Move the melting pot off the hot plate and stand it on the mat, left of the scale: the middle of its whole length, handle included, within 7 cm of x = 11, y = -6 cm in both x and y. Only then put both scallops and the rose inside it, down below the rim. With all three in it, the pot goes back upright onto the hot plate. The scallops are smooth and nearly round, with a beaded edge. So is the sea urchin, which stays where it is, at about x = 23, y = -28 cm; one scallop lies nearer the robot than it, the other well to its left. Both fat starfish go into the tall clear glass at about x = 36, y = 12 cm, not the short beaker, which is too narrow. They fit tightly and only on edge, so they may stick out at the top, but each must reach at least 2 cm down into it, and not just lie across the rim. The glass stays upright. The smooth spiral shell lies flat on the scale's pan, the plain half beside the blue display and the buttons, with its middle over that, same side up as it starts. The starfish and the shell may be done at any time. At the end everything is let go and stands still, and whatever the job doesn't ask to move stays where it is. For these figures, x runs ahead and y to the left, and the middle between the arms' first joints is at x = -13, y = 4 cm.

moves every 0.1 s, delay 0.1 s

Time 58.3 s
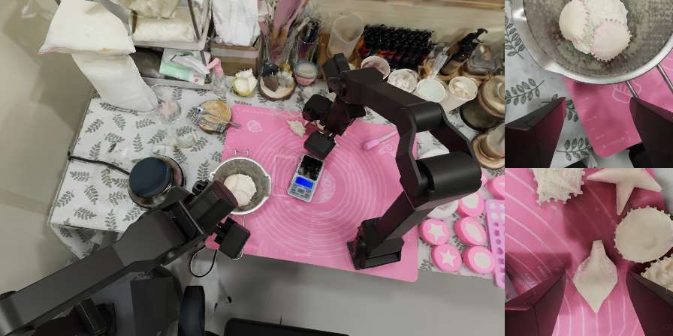C571 R548687333501600500561499579049 L478675278521593531585499447053

L500513500
L500506500
L500503500
hold
hold
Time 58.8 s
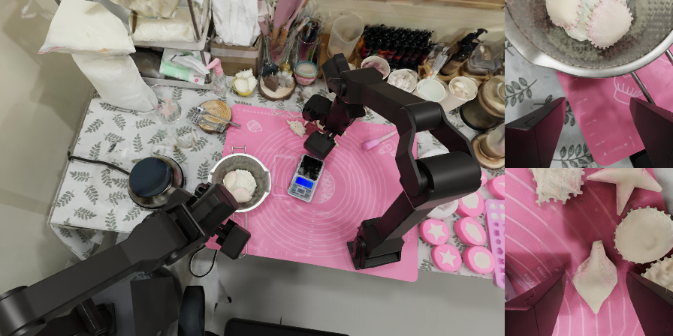C571 R548687333501600500561499579049 L478678278520593531585499447053

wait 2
R500501499499500500495 L500496500
R500501499499500500495 L500492500
R500501500500500500492 L500487500
R500501500500500500492 L500483500
R500501499500500500495 L505478498500493500500
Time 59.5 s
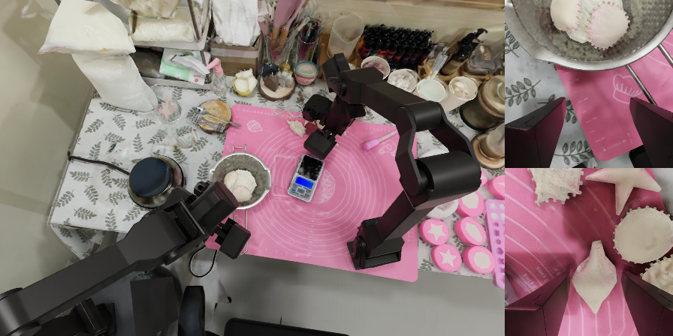C571 R548687333501600500561500579035 L478674278520593531585500447053

R500501499500500500492 L509475497499487500500
R497488494499500500495 L518484494499476500500
R493474489499501500495 L523496492499467500500
R480475471500504500492 L523501491499468500500
R470483455500506500495 L519500493499472499500
